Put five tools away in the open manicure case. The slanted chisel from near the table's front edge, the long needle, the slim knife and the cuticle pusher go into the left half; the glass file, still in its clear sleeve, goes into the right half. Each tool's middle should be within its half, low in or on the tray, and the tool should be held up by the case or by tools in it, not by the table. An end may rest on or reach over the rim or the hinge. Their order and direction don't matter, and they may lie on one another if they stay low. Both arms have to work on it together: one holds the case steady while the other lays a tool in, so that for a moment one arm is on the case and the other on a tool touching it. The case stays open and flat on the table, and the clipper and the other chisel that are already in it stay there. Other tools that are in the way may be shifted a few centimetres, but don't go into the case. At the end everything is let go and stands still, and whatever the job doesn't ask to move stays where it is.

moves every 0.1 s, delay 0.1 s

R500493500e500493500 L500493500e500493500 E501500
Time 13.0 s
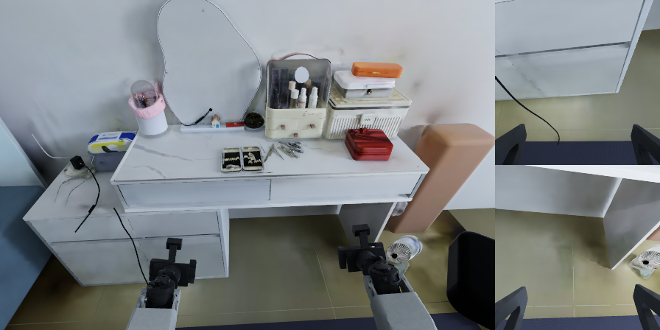C538 R586682370507558581599485502089e579654217 L439690361490564576599514502089e452654211 E500538

R502485501e501486501 L500486500e500486500
R502479501e501480501 L500480500e500480500
R502477501e501478501 L499478500e500478500
R503477501e501478501 L500478500e500478500
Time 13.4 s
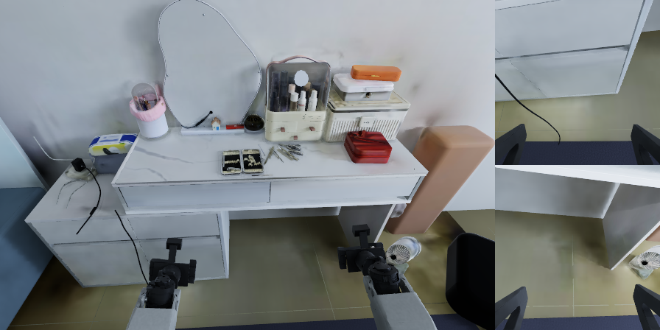C538 R586681369508559581599485502089e579654216 L439689361490564576599514501089e451654211 E500538

R502477501e501478501 L500478500e500478500
R502477501e501477500 L500478500e500477500
R502477500e500477500 L500477500e500477500
R501476500e500477500 L500477500e500477500
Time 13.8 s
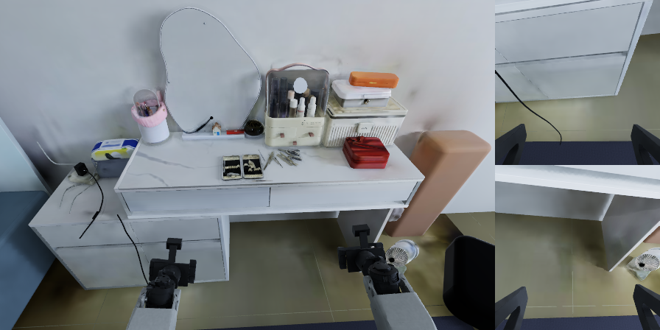C539 R586681368508559581599485501089e578654216 L439688361490564576599514501089e451654210 E500538

R501476501e501478501 L500478500e500478500
R502477501e501478501 L500478500e500478500
R502477501e501478500 L500478500e500478500
R501477500e500478500 L500477500e500478500
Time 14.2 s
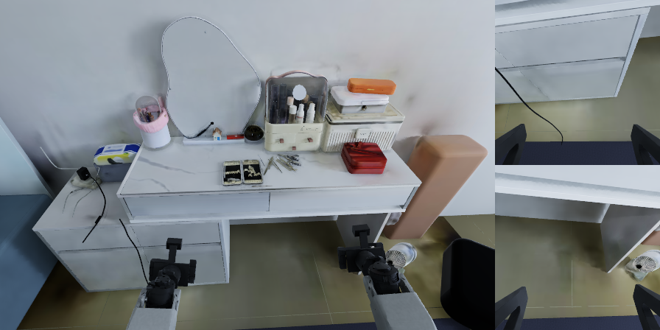C539 R587682368508559581599485501089e579655215 L440689360490564576599514501089e451655210 E500538

R502477500e500478500 L500478500e500478500
R502477501e501477501 L500478500e500477500
R501476501e501477501 L499478500e500477500
R501476501e501477501 L500478500e500477500
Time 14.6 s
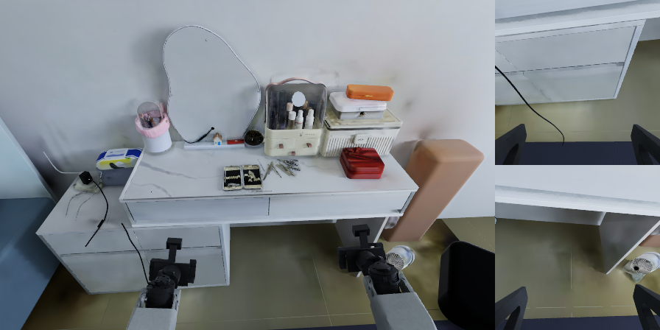C538 R588680369508559581599485502089e580653217 L440687362490564577599514501089e452653211 E500538

R502477501e500478500 L500478500e500478500
R502477501e500478500 L500478500e500478500
R501477500e501478500 L500478500e500478500
R501477500e501478500 L500478500e500478500
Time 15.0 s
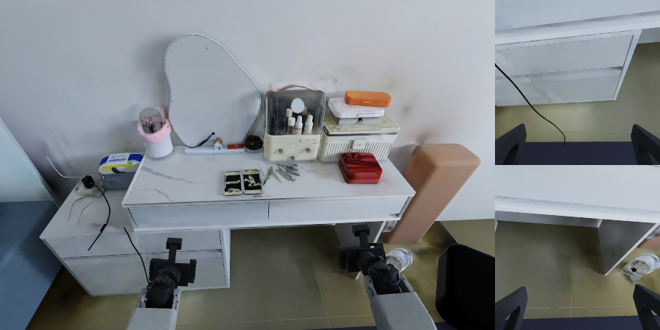C539 R587683368507559581599485502089e580656216 L440690360490564577599514502089e453656210 E500538

R502477501e501477500 L500478500e500477500
R502477501e500477501 L500478500e500477500
R502476501e500477501 L500478500e500477500
R501477500e501478500 L500478500e500478500
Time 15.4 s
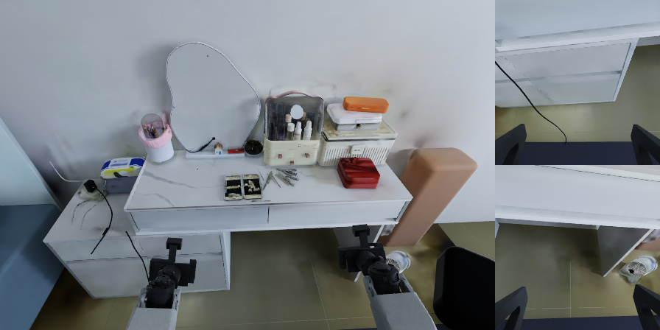C539 R588681368508559581599485502089e580654215 L440689360490564577599514501089e453654210 E500538

R501477500e501478500 L500478500e500478500
R502477501e501478500 L500478500e500478500
R502477501e500478501 L500478500e500478500
R502477501e500478500 L500478500e500478500
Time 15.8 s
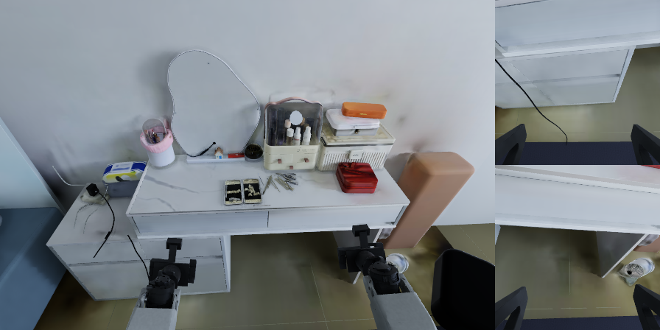C538 R590679369507559581599485502089e583652216 L443686360490564576599514502089e456652210 E500538

R501477500e501477500 L500478500e500477500
R501476500e501477500 L500478500e500477500
R502476501e501477501 L500478500e500477500
R502477501e500478501 L500478500e500478500
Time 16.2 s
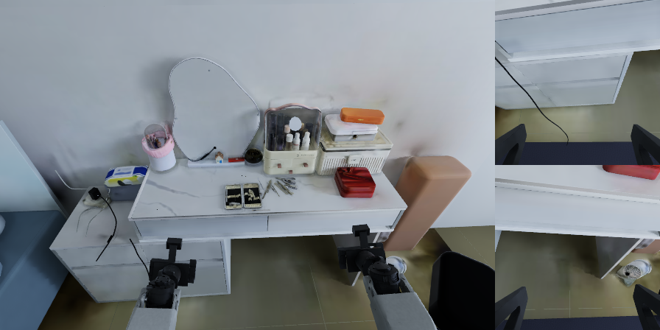C538 R592678370507559581599485503089e585651217 L444685360489564576599514502089e458651210 E500538

R502477501e500478501 L500478500e500478500
R502477500e501478500 L500478500e500478500
R501477500e501478500 L500478500e500478500
R501477501e501478500 L500478500e500478500
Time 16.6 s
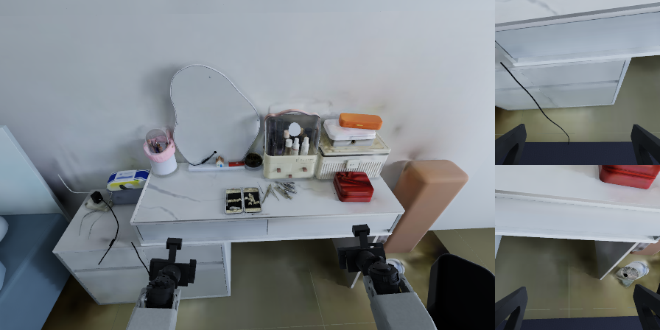C539 R587684366506559581599485503089e581657214 L440691356489564576599514503089e454657207 E500538

R502477501e500477501 L500478500e500477500
R502477501e500477500 L500478500e500477500
R501477500e501477500 L500478500e500477500
R501476500e501478500 L500478500e500478500
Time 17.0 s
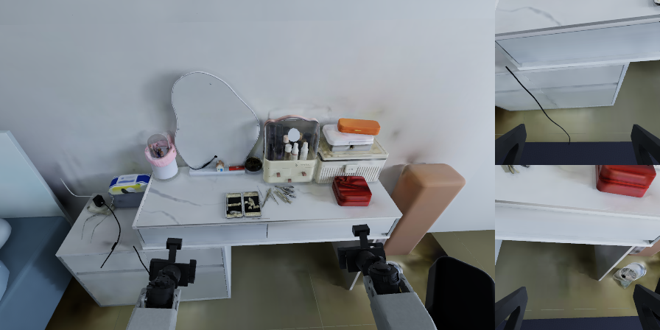C538 R588684367507559581599485502089e581657215 L441692358490564576599514502089e454657208 E500538

R502476501e501478500 L500478500e500478500
R502477501e500478501 L500478500e500478500
R502477501e500478500 L500478500e500478500
R501477500e501478500 L500478500e500478500
